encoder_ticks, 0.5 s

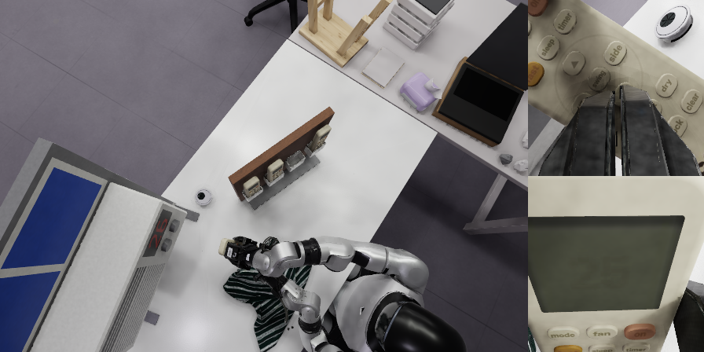R joints -97 1 30 66 81 63 -42, 422 57 200, 64 15 -76, 29 -95 6, 47. L joints -22 4 -33 -27 48 63 -24, 374 47 170, 96 -17 -24, -29 -68 -67, 0. Camera 352 8 1089, 12 -19 -97, -85 -53 0
939,2059,2394,2801,2965,2769,1566,47,1796,2093,1670,1737,2597,2762,1776,0

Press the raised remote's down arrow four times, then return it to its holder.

938,2060,2393,2803,2966,2770,1565,1,1795,2092,1671,1757,2595,2755,1782,0
